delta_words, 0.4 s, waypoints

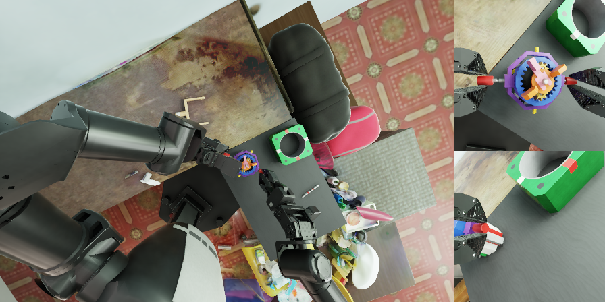R 142 731 -164, -29 82 49, -40 36 -84, 14. L -7 731 -91, 35 92 -17, -43 -1 -90, 13. Camera 819, 0 99 -11, 100 0 0

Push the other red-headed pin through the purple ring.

R right 0 tipaway 0 close 14 L left 15 down 4 away 7 tipleft 1 close 13
